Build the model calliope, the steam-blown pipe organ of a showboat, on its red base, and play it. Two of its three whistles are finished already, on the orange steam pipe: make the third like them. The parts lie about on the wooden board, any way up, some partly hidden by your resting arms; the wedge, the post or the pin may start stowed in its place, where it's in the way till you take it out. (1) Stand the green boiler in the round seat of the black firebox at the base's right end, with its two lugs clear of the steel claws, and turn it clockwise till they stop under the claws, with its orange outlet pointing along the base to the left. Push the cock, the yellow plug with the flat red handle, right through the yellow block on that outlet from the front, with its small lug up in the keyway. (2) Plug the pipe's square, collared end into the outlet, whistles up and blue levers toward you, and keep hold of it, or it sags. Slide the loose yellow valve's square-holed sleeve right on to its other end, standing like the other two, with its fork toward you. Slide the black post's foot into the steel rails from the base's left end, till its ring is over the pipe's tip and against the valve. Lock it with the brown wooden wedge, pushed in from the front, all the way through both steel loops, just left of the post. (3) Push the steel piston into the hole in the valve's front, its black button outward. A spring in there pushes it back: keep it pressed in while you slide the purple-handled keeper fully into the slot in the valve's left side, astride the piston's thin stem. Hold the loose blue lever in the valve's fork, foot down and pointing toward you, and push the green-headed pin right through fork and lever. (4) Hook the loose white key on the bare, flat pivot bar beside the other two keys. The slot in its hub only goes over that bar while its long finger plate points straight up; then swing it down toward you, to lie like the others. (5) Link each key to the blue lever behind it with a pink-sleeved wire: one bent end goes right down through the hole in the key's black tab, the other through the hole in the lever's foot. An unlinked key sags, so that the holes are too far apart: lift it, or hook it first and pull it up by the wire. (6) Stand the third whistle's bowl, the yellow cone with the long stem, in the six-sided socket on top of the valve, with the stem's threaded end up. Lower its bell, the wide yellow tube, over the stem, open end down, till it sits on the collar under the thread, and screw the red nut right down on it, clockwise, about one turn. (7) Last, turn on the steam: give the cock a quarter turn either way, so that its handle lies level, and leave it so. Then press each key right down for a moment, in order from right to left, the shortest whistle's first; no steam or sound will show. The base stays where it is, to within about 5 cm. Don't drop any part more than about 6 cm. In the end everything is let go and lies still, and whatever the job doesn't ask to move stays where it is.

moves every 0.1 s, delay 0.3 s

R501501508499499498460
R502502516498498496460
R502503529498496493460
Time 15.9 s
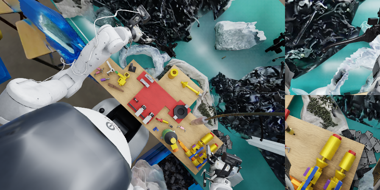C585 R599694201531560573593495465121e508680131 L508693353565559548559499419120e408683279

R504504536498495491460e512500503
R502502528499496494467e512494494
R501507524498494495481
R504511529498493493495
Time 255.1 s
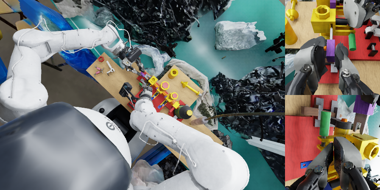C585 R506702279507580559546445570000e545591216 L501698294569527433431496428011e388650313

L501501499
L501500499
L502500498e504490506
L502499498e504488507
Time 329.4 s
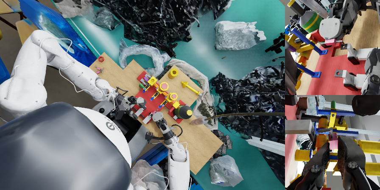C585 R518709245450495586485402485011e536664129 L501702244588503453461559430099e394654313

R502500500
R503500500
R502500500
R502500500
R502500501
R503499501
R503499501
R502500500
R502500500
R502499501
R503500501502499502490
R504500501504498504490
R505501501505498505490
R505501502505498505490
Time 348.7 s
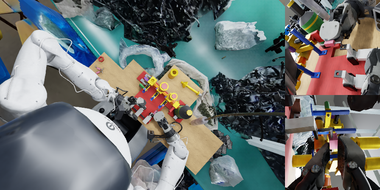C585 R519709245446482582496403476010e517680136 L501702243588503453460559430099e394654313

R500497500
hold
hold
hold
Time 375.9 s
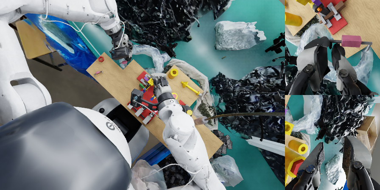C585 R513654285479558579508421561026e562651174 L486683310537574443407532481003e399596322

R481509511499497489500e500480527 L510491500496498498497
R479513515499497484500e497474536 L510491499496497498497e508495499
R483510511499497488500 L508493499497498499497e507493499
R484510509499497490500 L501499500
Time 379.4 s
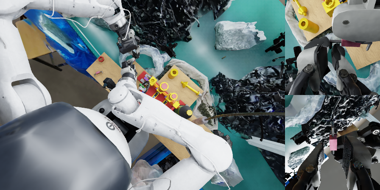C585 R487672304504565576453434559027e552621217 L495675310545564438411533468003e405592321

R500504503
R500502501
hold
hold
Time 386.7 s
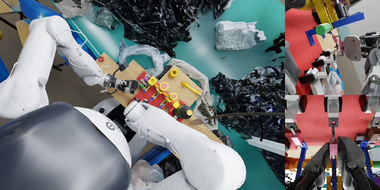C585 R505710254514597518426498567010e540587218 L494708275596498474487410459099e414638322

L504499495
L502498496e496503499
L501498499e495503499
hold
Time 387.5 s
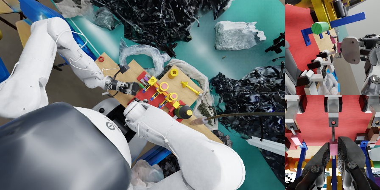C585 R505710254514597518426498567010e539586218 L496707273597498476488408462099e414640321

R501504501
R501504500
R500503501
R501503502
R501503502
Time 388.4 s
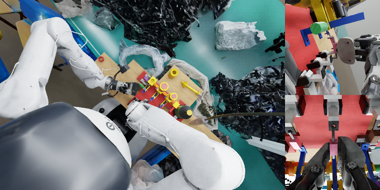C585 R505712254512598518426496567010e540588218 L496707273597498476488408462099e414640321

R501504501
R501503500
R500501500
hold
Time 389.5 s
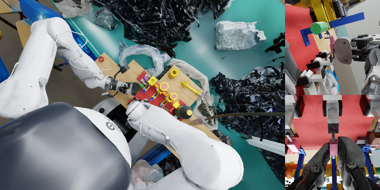C585 R506714255512598518426496567010e540589219 L496707273597498476488408462099e414640321

R503500503
R502500502
hold
hold
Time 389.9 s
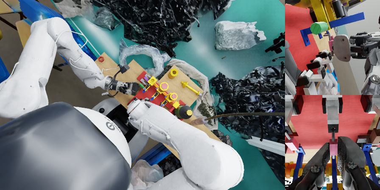C585 R507714256512598518426496567010e540589219 L496707273597498476488408462099e414640321

R501500501499500501491
R501501501498500502491
R501501501498501502491
R501501501498501502491
R501500501498500502491
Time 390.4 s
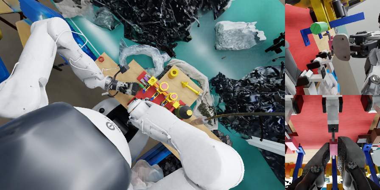C585 R507714256511598517426496567010e541589219 L496707273597498476488408462099e414640321

R501500501498500502491
R501500501497500502491
R501501501497500502491
R501501502498500502491
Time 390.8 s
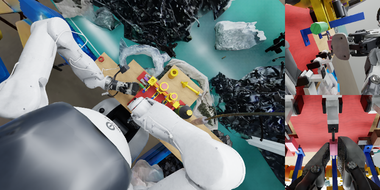C585 R507714256508599514427496568010e542590218 L496707273597498476488408462099e414640321

R501501501498500502491
R501500501498500503491
R501500501497500503491
R502501501497501503491e496497502
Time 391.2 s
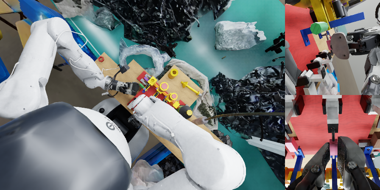C585 R507714257505599510427497568010e542590218 L496707273597498476488408462099e414640321

R501502501497500503491e495497503
R502502501497500502491
R502502501497500502491
R501502501
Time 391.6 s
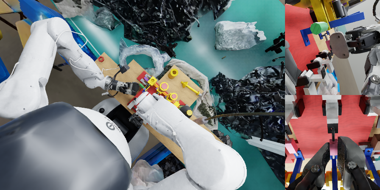C585 R507715257500600506427496568010e542590218 L496707273597498476488408462099e414640321

hold
hold
hold
hold
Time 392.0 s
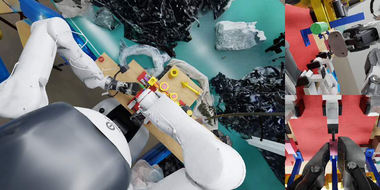C585 R508715257498600503427497568010e542590218 L496707273597498476488408462099e414640321

R500501500
R500502500
R500503500
R501503500501499500491
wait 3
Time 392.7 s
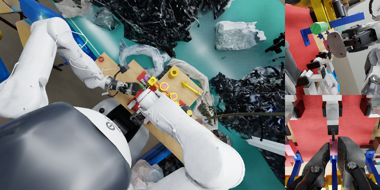C585 R508716257498600503427497568010e542591219 L496707273597498476488408462099e414640321

hold
R500500500500500500514
R500500500500500500508
R500500500500500500506
hold
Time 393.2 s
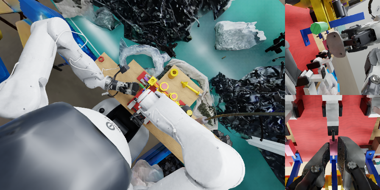C585 R508716257498600503426496568011e542591219 L496707273597498476488408462099e414640321

hold
hold
R500492500 L497502502501500502460
R500485500 L493503504502500504460
R499480501 L487504507504501508460
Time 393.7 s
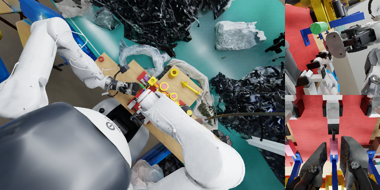C585 R508716257498600503426496568018e542590218 L496707273597498476488408462099e414639321

R499480500 L483505509505503511460
R500482496 L479505512507504514470
R502485492 L476506514508504515484
R505481486 L475505515508503516500e477464504
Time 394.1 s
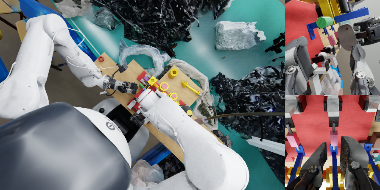C585 R508711257498600503426496568018e542587216 L492709274596507474495409459049e411635323

R507476482e498474477 L474506516509503516500e476465502
R509471481e497471472 L477504515508503514500
R513470480 L479504514507503513500
R512475484 L484503511505502510500
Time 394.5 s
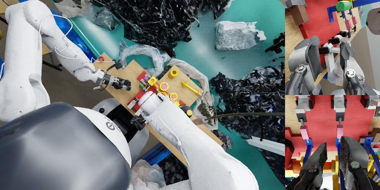C585 R509704253497600503426496568018e543581210 L482713279590531471513415449027e405622325

R515480490 L482504512506503511500
R520481493 L477506513508504514500
R520485497e495487482 L475505515509504516500e493470495
R516489499e493489489 L475505515509504516500e495472494
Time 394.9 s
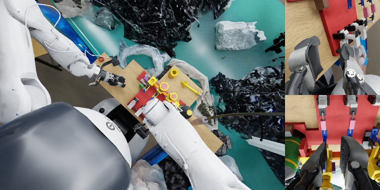C585 R514694246497600503426496567018e542572199 L474715284582549471525423441027e401610325

R510494501 L475505516509503515500
R504497502 L474506515508504516500
L474506514508504516500
L475506515509504516500
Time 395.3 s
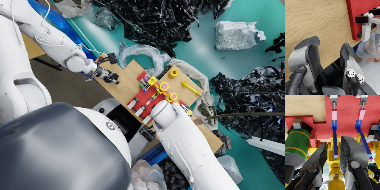C585 R520689245497600503426496567018e542568193 L464718289567570474537438431027e400600323

Re494496502 L474506514509504516500
Re493495502 L474506514508505516500
L474506514508505516500
L474506515509504516500
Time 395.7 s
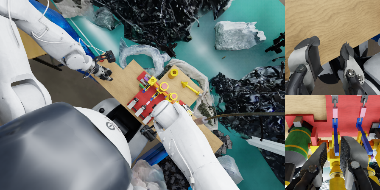C585 R520688245497600503426496568018e541568192 L453721295547586480546457422027e405591321

L475505513508504515500e514493496
L479505511506504513500e511496498
L486504509505503510500
L489503508504502508500
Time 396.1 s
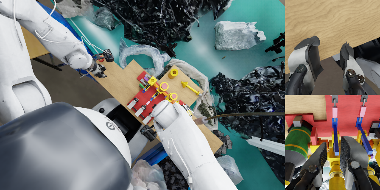C585 R521688245498600503426496567018e540567193 L442724300524596488548478415027e413586319

L490502506504502507500
L492502505503501505500
L494502503502501504500
L494502503502501503500
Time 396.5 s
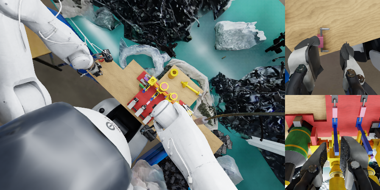C585 R521688245498600503426496568018e540567193 L435725304510599494548490413027e417585318

L495501503502501503500
L495501503502501504500
L495502503501501504500
L497501503
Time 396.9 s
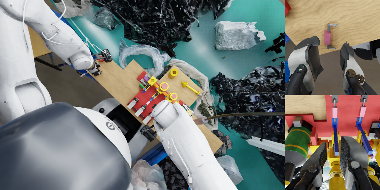C585 R521688245498600503426496568018e540567193 L433726305504600498547496412027e420585318

L499501502
hold
hold
hold
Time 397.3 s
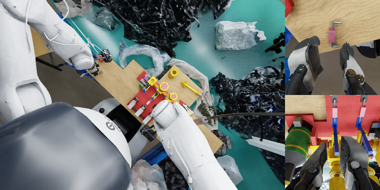C585 R521688245498600503426496568018e540567193 L431727306501600499546499411027e422586318

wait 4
L498507499501503500500
L498513498502505499500
L498512496501504499500
L499510497
L500509499
L501508499
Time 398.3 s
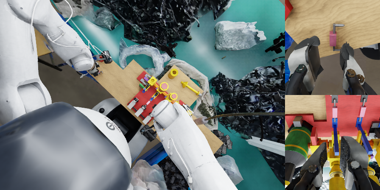C585 R521688245498600503426496568018e540567193 L430730306501600501542500409027e423588319

L501508499
L501508499
L501508500
L501506500
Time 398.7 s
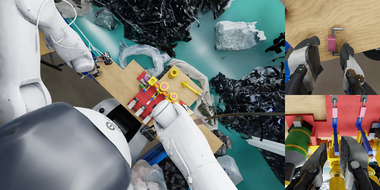C585 R521688245498600503426496568018e540567193 L430733305501600501541500409027e424592320

L501503500
hold
hold
hold
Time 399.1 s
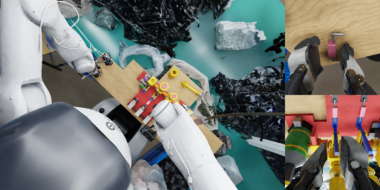C585 R521688245498600503426496568018e540567193 L430736305501600501541500409027e425595321

L501500499500500499473
L501500499500500500473
L499500499499500500485
L499500499499500500490
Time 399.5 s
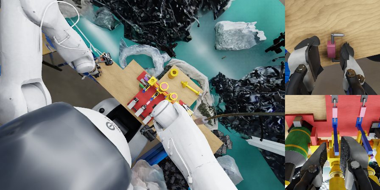C585 R521688245498600503426496568018e540567193 L430736305502600501541500409021e425595321

L499500500500500500490
L499500500500500500490
hold
hold
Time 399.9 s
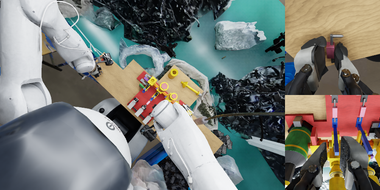C585 R521688245498600503426496568018e540567193 L431736305502600500541499409010e424595321

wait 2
R497501500501501502540 L499493500
R495502500503502505540 L499486500
R492505500505502508540 L500482500
R490507499506503510540 L501481500
R487508499507504513539 L502482503500502498490
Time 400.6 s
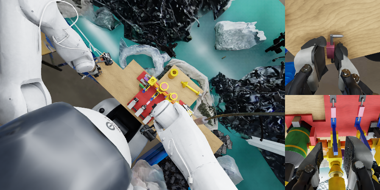C585 R520688246496600505427494568040e541567192 L430734305502600500541499409010e424593320

R485509500508504515524 L504484505499504496490
R485510499509504516509 L504480508499506493490
R485510499509504516500e528528478 L505475510499508491490
R484510498508505516500e527531478 L504471511500509488490
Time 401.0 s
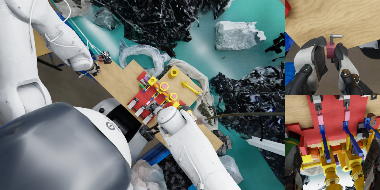C585 R516690247480597515433475570095e548572186 L431728306504600499539498408010e421586318

R483510499509505516500 L503470511500510485490e470475487
R484510499509505516500 L501473508501509484490e469480488
R484510499508505516500 L501476508502508484490
R484510499508504516500 L499479503503508484490
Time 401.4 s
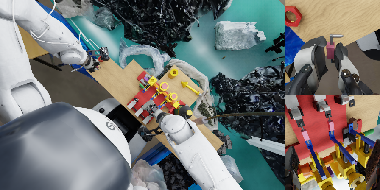C585 R510693248461587530445452568099e557582179 L433718309519598496525491404010e415577314

R485510500509504516500 L499482502504508484490
R486511500509505516500 L498485499505507484490
R485511499508505516500 L498487499506507484490
R487510499507504514500e509536491 L498490497506506484490
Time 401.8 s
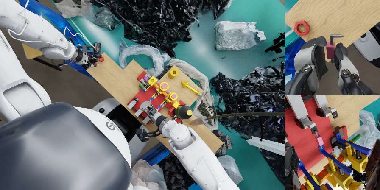C585 R504696249445571544462432562099e564593173 L434708311541591494509490401010e405572310

R489509499506504512500e507533492 L499492497507506485490
R492506500504503510500 L500494495508507485490
R493505499503502507500 L500495494508507485490
R497503500502501503500 L501497492508507485490
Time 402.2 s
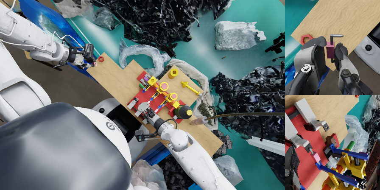C585 R498699249435552555481418554099e568606170 L434703309561579496496498400010e397574311

R499502500 L502498492509507486490
L503500491510507487490
L505501490511507487490
L507502489511507487490
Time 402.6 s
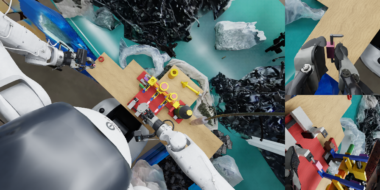C585 R496701249433545559489415552099e569612170 L435701306577564497485513402010e388581313

L509502489511508487490
L511502489511508487490
L512503489512508488490
L514504489513509489490e484528498
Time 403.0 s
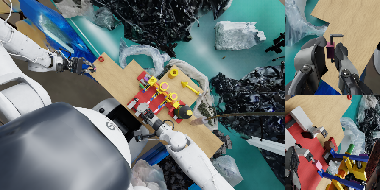C585 R496701249433545559489415552099e569612170 L438701302587549496479532408010e380591314

L515504489513509489490
L516504489512509489490
L517504490512509490490
L520504491513509490490
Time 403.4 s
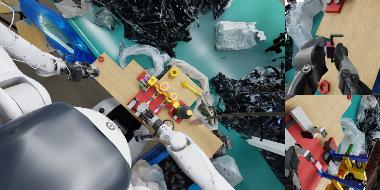C585 R496701249433545559489415552099e569613170 L443702296594534491473552419010e372603313

L521504491513509490490
L522503493514508489490
L525501496514508489490
L527500494513509489490
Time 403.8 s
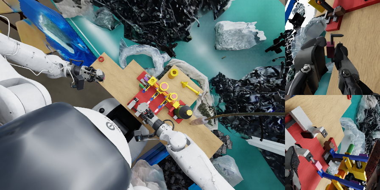C585 R496701249433545559489415552099e569613170 L449704289595523480469568434010e360616305

L527501492513510489490
L527502491513510490490
L528501490513510490490
L528501489513511490490
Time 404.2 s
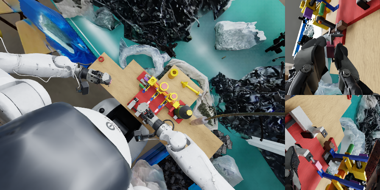C585 R496701249433545559489415552099e569613170 L458706285594515469471583453010e350635289

L529501488512511489490e518538491
L530501489512510489490e521537492
L531501489512510489490
L531500488513510489490
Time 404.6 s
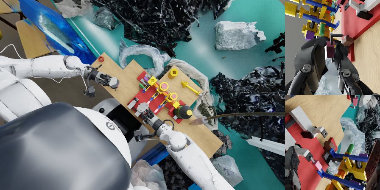C585 R496701249433545559489415552099e569613170 L468708279589509456478594474010e355650286

L532500487513510489490
L530500487511509489490
L527499489509507490490
L522500492507506492490
